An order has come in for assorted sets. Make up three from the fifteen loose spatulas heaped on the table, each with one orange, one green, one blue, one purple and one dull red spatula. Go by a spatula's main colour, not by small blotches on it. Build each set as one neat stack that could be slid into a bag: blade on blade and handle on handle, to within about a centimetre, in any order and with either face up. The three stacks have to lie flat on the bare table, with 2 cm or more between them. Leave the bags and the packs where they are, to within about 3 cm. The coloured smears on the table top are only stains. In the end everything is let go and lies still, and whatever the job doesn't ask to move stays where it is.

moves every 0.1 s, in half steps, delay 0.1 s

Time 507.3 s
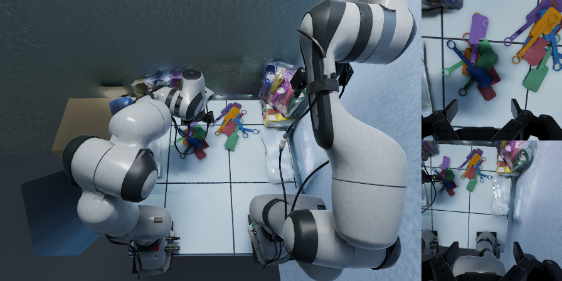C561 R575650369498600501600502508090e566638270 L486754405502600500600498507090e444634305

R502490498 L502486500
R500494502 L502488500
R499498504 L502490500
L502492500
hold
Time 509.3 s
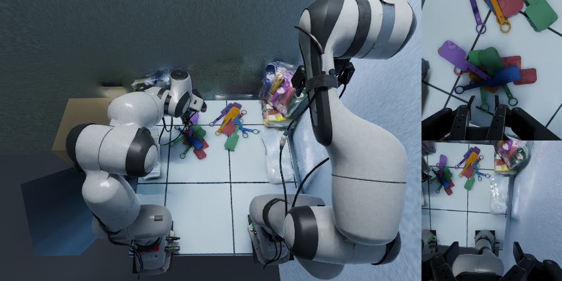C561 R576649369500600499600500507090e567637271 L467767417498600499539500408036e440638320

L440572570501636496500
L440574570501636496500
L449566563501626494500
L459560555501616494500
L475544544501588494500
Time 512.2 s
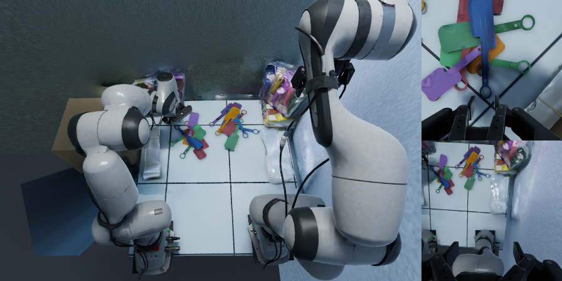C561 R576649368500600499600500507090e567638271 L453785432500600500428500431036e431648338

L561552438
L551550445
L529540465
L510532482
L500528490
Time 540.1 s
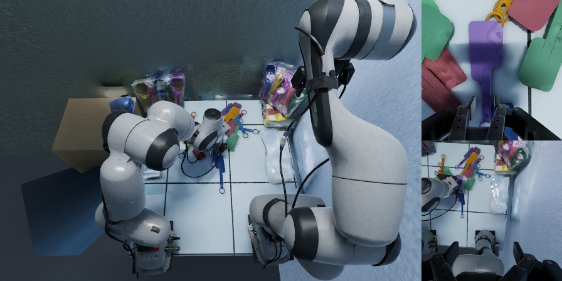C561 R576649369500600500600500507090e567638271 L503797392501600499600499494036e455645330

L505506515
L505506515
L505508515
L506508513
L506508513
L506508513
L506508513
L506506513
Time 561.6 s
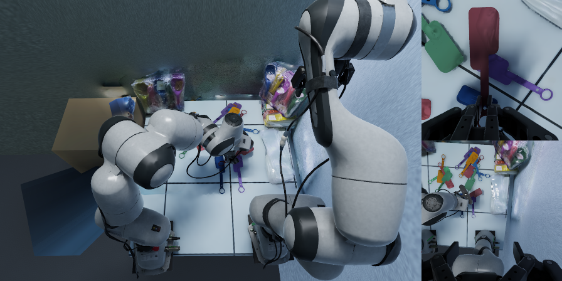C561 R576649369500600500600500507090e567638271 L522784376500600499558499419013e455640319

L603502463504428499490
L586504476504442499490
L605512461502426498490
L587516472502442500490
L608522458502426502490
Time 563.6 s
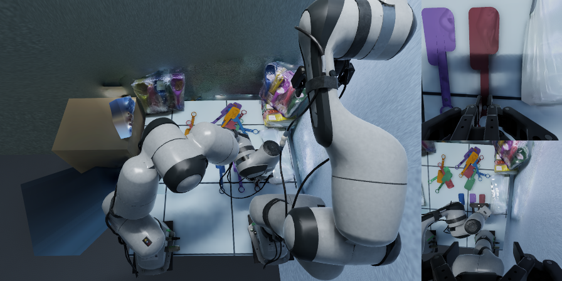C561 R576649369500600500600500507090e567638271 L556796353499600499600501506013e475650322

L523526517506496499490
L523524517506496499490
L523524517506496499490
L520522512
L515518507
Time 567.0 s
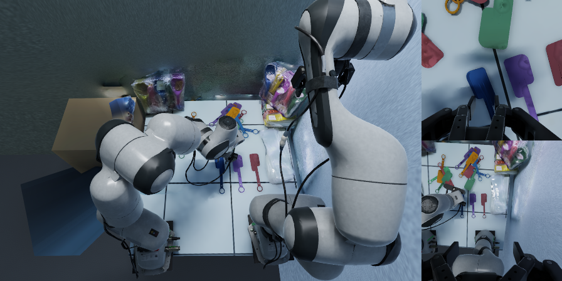C561 R576649369500600500600500507090e567638271 L511785377498600501596502472036e454638315

L328488548499536496500
L330488548499536496500
L332488547499536496500
L356490539501534496500
L378490531501532496500
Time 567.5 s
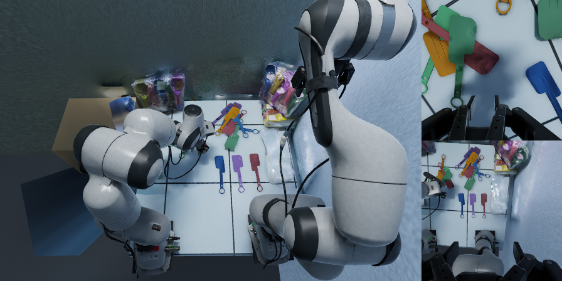C561 R576649369500600500600500507090e567638271 L481785389498600500588502453036e446636314

L417490517501524496500
L446490506501520496500
L474490497501514496500
L489490494501510496500
L496490491501506496500
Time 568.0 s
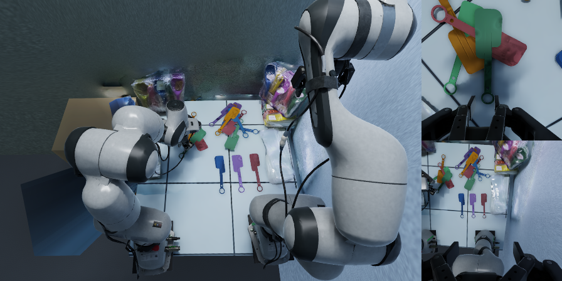C561 R576649369500600500600500507090e567638271 L464785395498600499581501442036e442636315

L496490491501504496500
L496490491
L496490491
L496490491
L496492491
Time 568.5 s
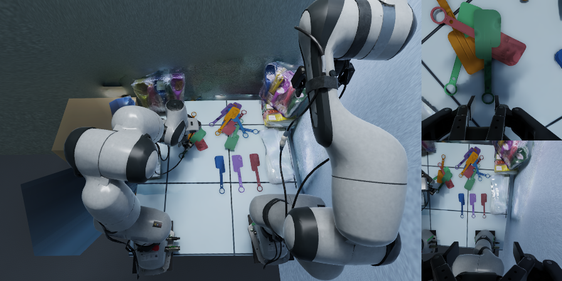C561 R576649369500600500600500507090e567638271 L464785395498600499580501441036e442636315

L498496491
L501498494
L503500496
L504502499
L504502503
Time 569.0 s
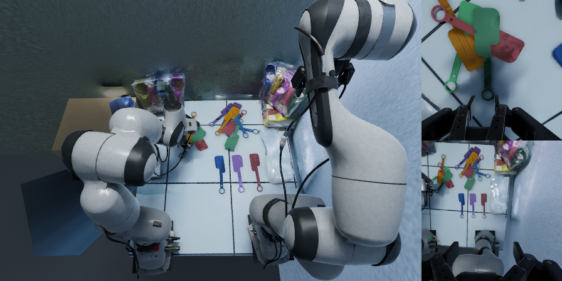C561 R576649369500600500600500507090e567638271 L463783393500600500580500440036e442636312

L502502502
L502502502
L500502502
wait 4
L505516507
L508526512
L520546524
L528562536
L529570538
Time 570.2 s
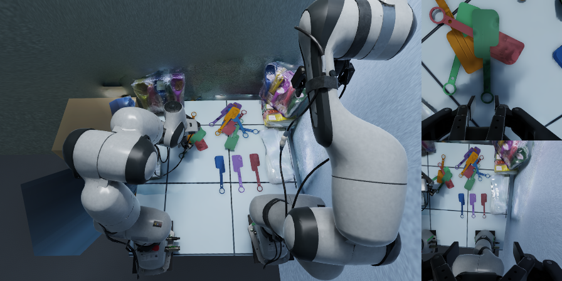C561 R576649369500600500600500507090e567638271 L464786394500600501580500440036e442636315

L527570540
L520558532
L513546525
L509532518
L508524514
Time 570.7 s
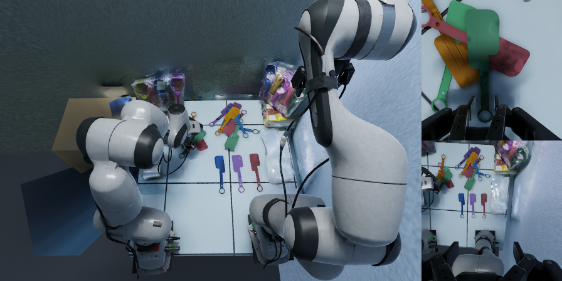C561 R576649369500600500600500507090e567638271 L467795398502600499580498440036e444641326

L506520513
L504518511
L504516513
L504514513
L504512513
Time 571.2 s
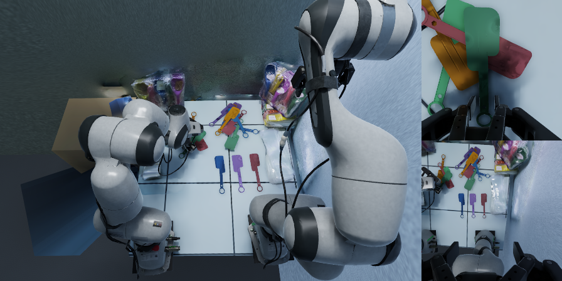C561 R576649369500600500600500507090e567638271 L467797398502600499580498440036e444642328

L504510513
L504510511
L502510511
L501508506
L497504504
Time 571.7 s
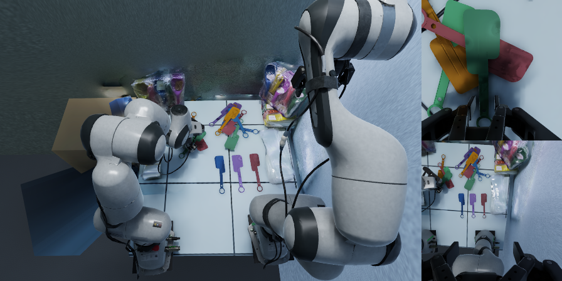C561 R576649369500600500600500507090e567638271 L468798399500600500580500440036e445643329

hold
L496498499
L498498498
L499498496
L499498496
L499498496
L499498496
L499498496
L499498496
L499500496
L501504494
L501504494
L499506494
L499506494
L501506494
L501506494
L501506494
L499506494
L499506494
L499506494
L499506494
L499506494
L499506494
L499506494
L499506494
L499506494
L501506494500500500464
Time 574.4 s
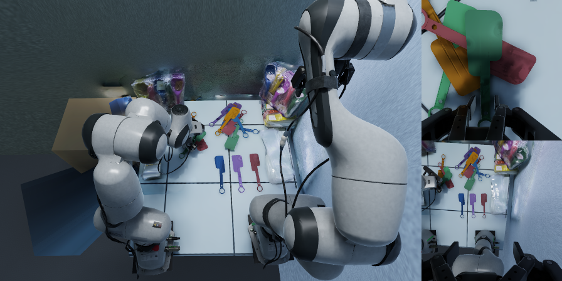C561 R576649369500600500600500507090e567638271 L468799400500600500580500440036e445643330

L501504494500500500464
L499504494500500500465
L498502491498500500481
L496496491498500500485e497496493
L495496493500500500485
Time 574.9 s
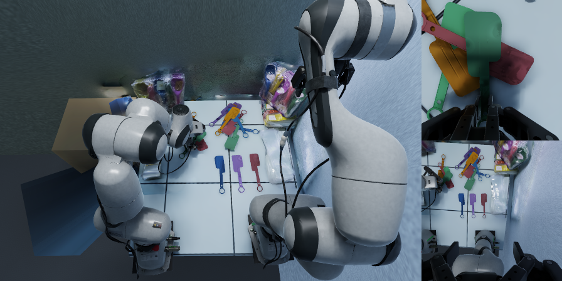C561 R576649369500600500600500507090e567638271 L469799400500600500580500440015e445643329

L495486493500500500485
L495476493
L495458493
L495440493
L497428495
L499424496
L501434494
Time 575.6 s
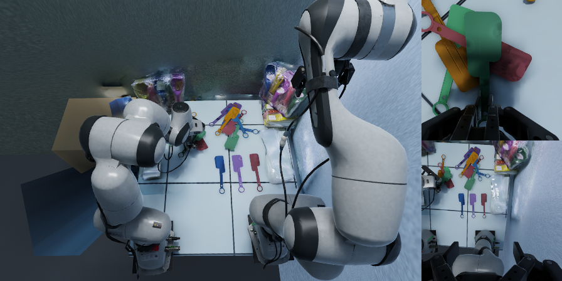C561 R576649369500600500600500507090e567638271 L468794400498600499580501440015e445641326

L503446493
L504460491
L504470491
L503478493
L505482493499498494490
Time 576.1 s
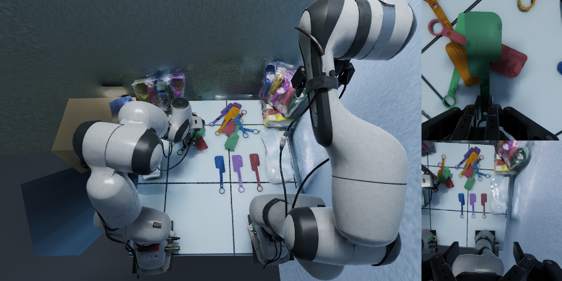C561 R576649369500600500600500507090e567638271 L467788400497600500580502439015e444639321

L505482493499498494490
L505482495
L505482495
L503484496
L499488496
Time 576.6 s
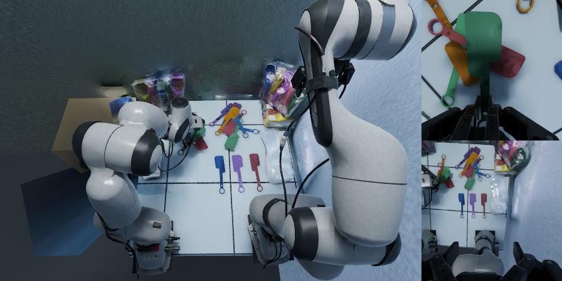C561 R576649369500600500600500507090e567638271 L468787399499600499581500441015e444638320

L496492497
L496498499
hold
hold
L502504500
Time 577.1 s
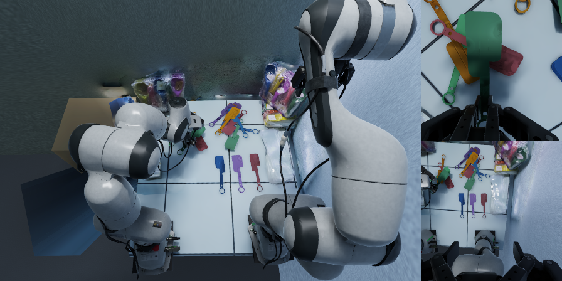C561 R576649369500600500600500507090e567638271 L468785399500600500580500440015e443637318

L502504502
L502504502
L502504502
L502504502
L502504502
L502504502
L509500496500496500490
L517498487500492500490
L540494463500480502490
L560490442500468502490
L591486410500456502490
L612482385500450502490
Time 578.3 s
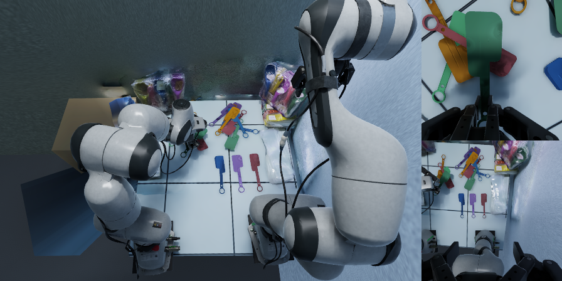C561 R576649369500600500600500507090e567638271 L474786394500600498585499448015e444637317

L623480369500446502490
L622480363502444502490
L618484364501442504490
L615488368501442504490
L599502387502446502490
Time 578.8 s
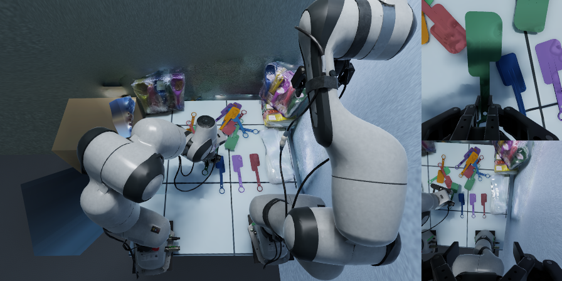C561 R576649369500600500600500507090e567638271 L496785373500600496597499475015e448635308

L586514405502450500490
L559530436502460500490
L542544461502468498490
L526550483502480498490
L515554495502488498490
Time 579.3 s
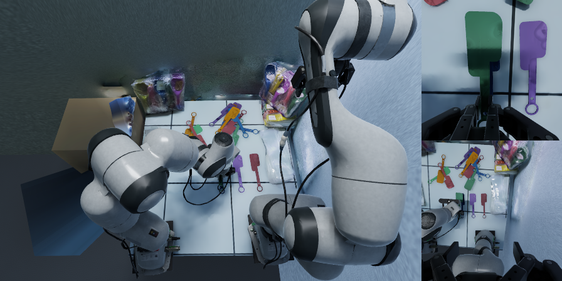C561 R576649369500600500600500507090e567638271 L512788354500600495600500503015e453635306

L510544502502494500490
L507534505
L506522509
L510514512506496499490
L512508512506496499490
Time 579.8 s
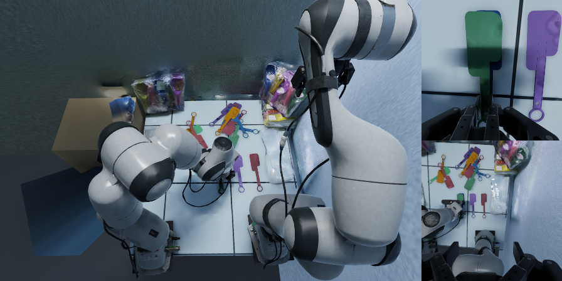C561 R576649369500600500600500507090e567638271 L512795353500600494600500506015e456638312

L512506512506498499490
L510504510
L510504510
L510504510
L510504510
L509504508
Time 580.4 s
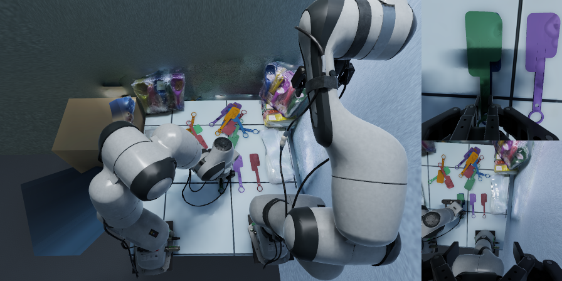C561 R576649369500600500600500507090e567638271 L512795353500600495600500506015e456638313

L507504503
L506504503
L504502503
hold
hold
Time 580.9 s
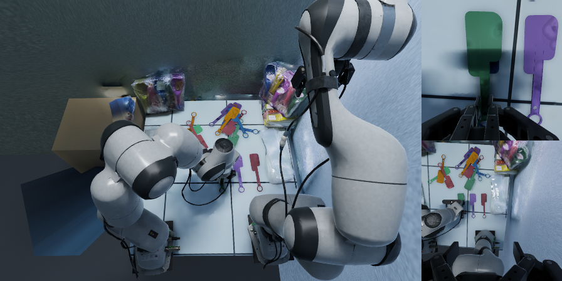C561 R576649369500600500600500507090e567638271 L513796354500600497600500507015e457638313

hold
hold
hold
L498498500500500500514
L498498500500500500514
L498498500500500500514
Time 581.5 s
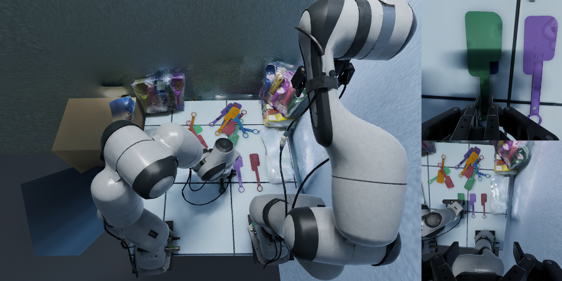C561 R576649369500600500600500507090e567638271 L513796354500600497600500507019e457638314

L498498500500500500506
L498490500
L498482500
L494466509500510500507
L488450520500522500507
L470436547500554502507
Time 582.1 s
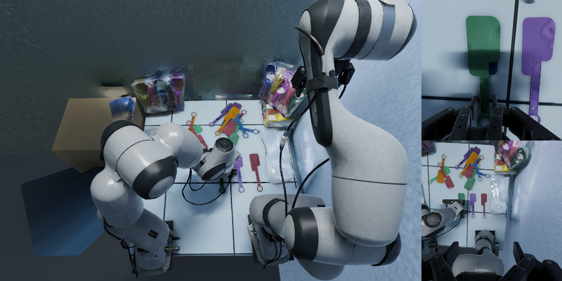C561 R576649369500600500600500507090e567638271 L514795355501600497600500505032e456638313

L454428570500582502500
L438436600500604500500
L443454583498584500500
L437466594498590502500
L452480568498572502500
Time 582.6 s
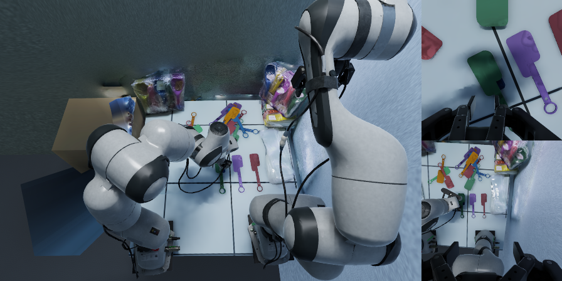C561 R576649369500600500600500507090e567638271 L506786370499600499590500457036e451636310

L449484586498588502500
L458492567498572502500
L450496588496586501500
L460502572495570503500
L451504592495586503500
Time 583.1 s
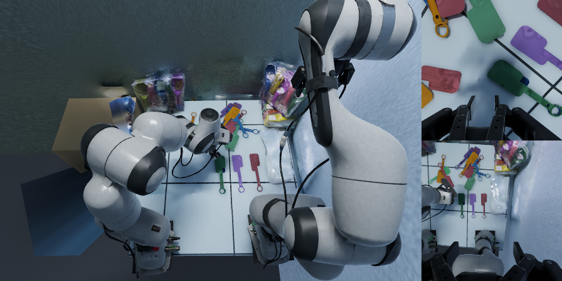C561 R576649369500600500600500507090e567638271 L498783384499600501563501422036e449636313

L461506574495570503500
L453508593494588501500
L461508574494570501500
L451506594494588501500
L461506576496572501500
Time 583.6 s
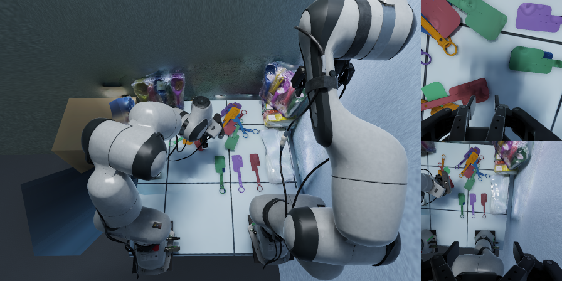C561 R576649369500600500600500507090e567638271 L489783401499600502515502401036e447639321

L451506594496588501500
L463506574496572501500
L453506593494588501500
L465506573494570501500
L457504596494588499500
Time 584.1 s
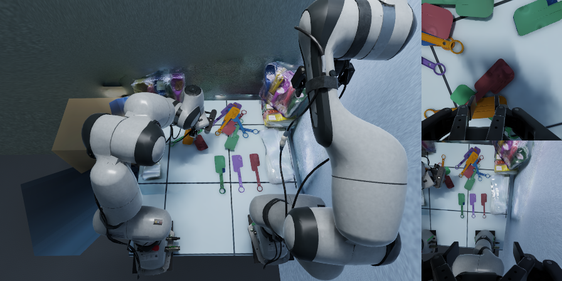C561 R576649369500600500600500507090e567638271 L480783417499600502466502406036e444643330

L469504574494570499500
L468504581494582499500
L465506585494594499500
L472504572494584499500
L478506559494566499500
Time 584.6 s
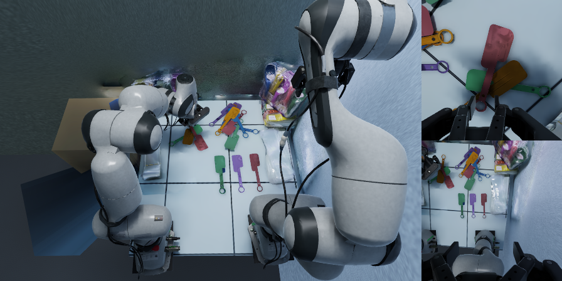C561 R576649369500600500600500507090e567638271 L472783432499600502424501435036e440648338

L491506535494540499500
L503504517494524497500
L507500503494514497500
L506498499494510499500
L505496497494508499500
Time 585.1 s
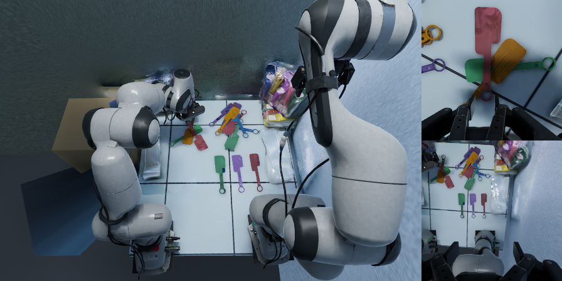C561 R576649369500600500600500507090e567638271 L470784438499600502413500451036e437652343

L502496498494508499500
L502498500496506497500
hold
hold
L502502498
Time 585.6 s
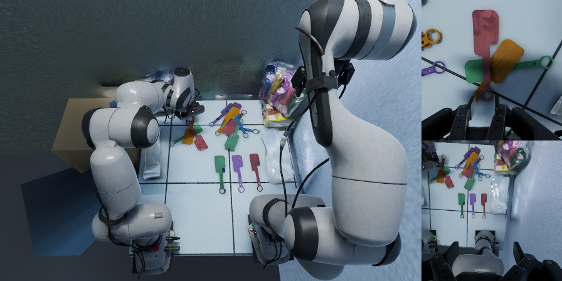C561 R576649369500600500600500507090e567638271 L470783438500600500411500455036e437652343

L505500497
L505498497
hold
hold
hold
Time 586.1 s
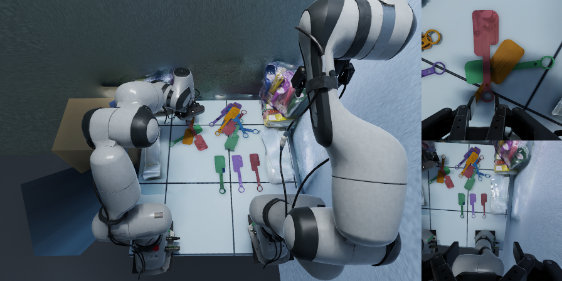C561 R576649369500600500600500507090e567638271 L470784438500600500411500455036e436652344

hold
L502508492
L504518489
L512536472
L519552457
L523558458
L519556463
L512544478506496501500
L502534490506496503500
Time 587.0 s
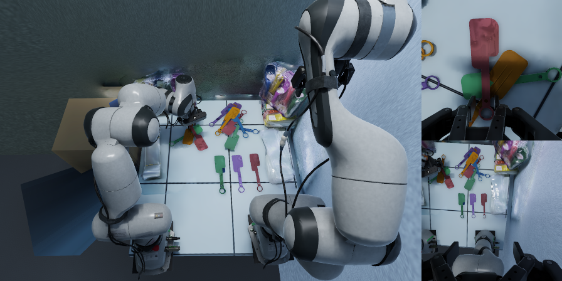C561 R576649369500600500600500507090e567638271 L473791432501600497410500456036e437654345

L496526497507496503500
L494524501507498505500
L496522501507498505500
L496520499507498505500
L498516502507496503500
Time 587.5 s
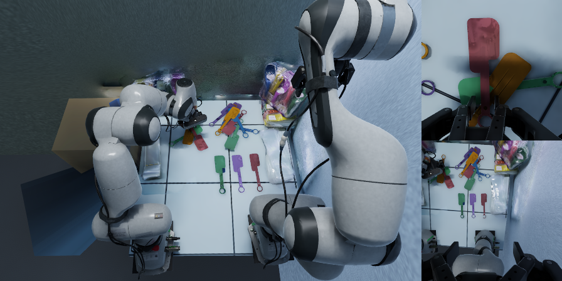C561 R576649369500600500600500507090e567638271 L473795431502600497410500456036e437655347

L498512502507496503500
L496510501507498503500
L496508501506498503500
L496508501505498505500
L496508499506498503500
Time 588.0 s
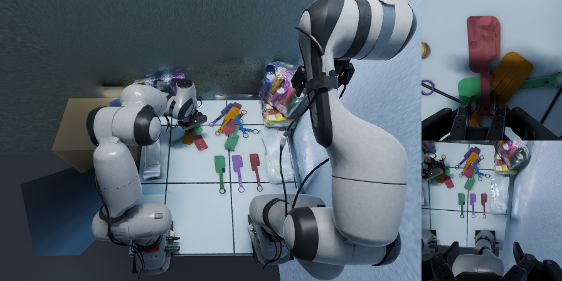C561 R576649369500600500600500507090e567638271 L474796431502600498410500456036e437655347

L498506498
L501502496
hold
L498496500
L498496502
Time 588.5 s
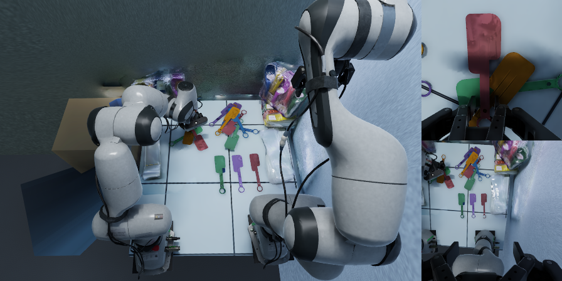C561 R576649369500600500600500507090e567638271 L473797431500600500411500455036e438656347

L498496500
L498496500
L498496500
L498496500
L498496500
L498496500
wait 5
L498500498498500502464
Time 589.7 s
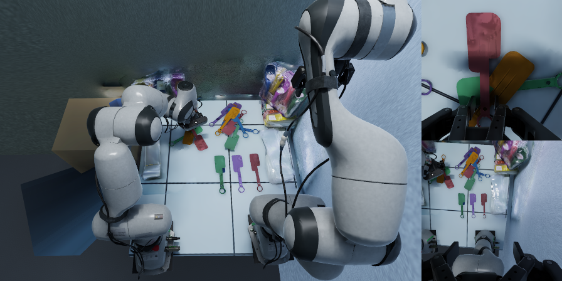C561 R576649369500600500600500507090e567638271 L473797431500600500411500455036e438655347

L498502498500500502464
L498502500500500502465
L500502498498500500481
L500500498498500500485
L500500498498500500485
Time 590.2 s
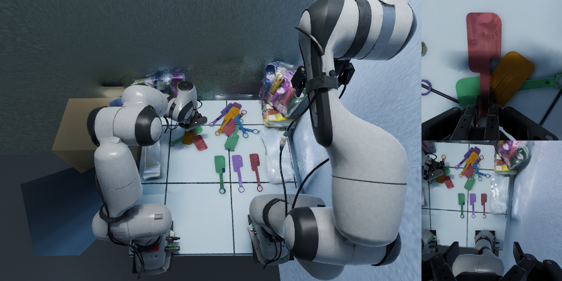C561 R576649369500600500600500507090e567638271 L473797431500600500411500455015e438655347

L500490498498500500485
L500482498
L502464500
L502448500
L506440499
L509440498
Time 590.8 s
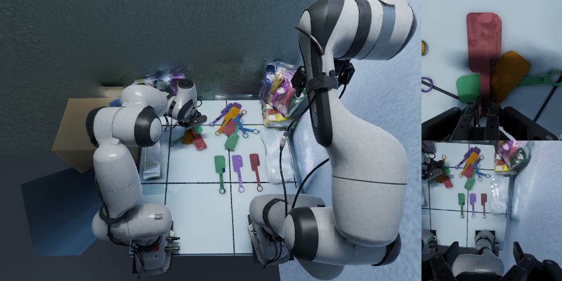C561 R576649369500600500600500507090e567638271 L472793432498600500411499455015e438654345

L509452496
L509464494
L507478493497500493490
L509488494497500493490
L509494494497500493490
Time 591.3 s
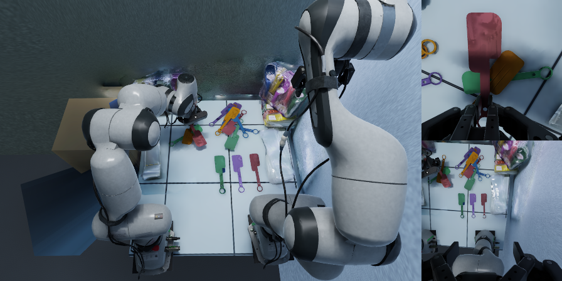C561 R576649369500600500600500507090e567638271 L472785432497600501411498454015e438650341

L509496494497500493490
L509496494497500493490
L509496494497500493490
L509496494497500493490
L507496495497502493490
L505496497
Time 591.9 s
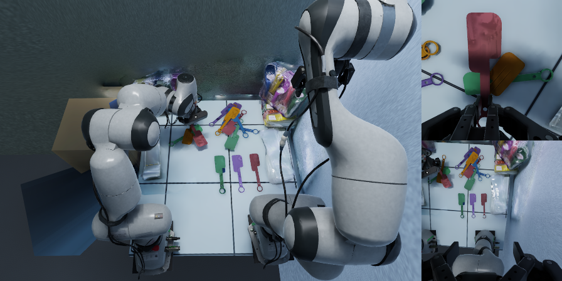C561 R576649369500600500600500507090e567638271 L473785431499600500412499453015e438650341

hold
hold
hold
hold
hold
